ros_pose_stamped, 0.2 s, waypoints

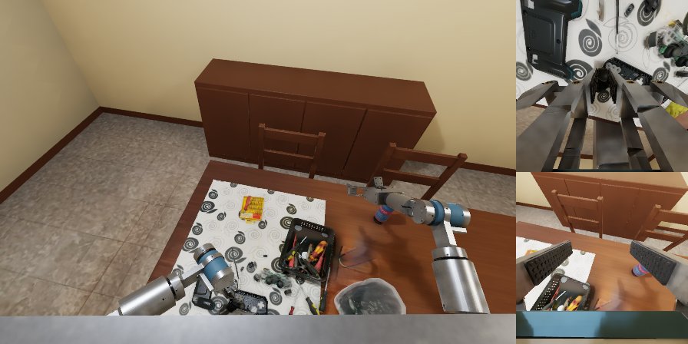R 636 -396 304, 75 0 -66, 1 -100 1, 93. L 319 96 67, 0 -10 -99, 17 -98 10, 17. Base. Camera 54 -1 1040, 66 -1 -75, 0 -100 0
right_pose: {position: {x: 0.6359, y: -0.3963, z: 0.3036}, orientation: {x: 0.912, y: 0.004, z: 0.410, w: 0.003}}
right_gripper: {position: 0.0928}
left_pose: {position: {x: 0.3186, y: 0.0962, z: 0.0672}, orientation: {x: 0.995, y: 0.087, z: -0.006, w: 0.052}}
left_gripper: {position: 0.0171}
base: {forward: 0.0000, left: 0.0000, turn_left: 0.000}

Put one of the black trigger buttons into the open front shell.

right_pose: {position: {x: 0.6359, y: -0.3963, z: 0.3036}, orientation: {x: 0.912, y: 0.004, z: 0.410, w: 0.002}}
right_gripper: {position: 0.0934}
left_pose: {position: {x: 0.3041, y: 0.0296, z: 0.0572}, orientation: {x: 0.995, y: 0.072, z: 0.002, w: 0.075}}
left_gripper: {position: 0.0000}
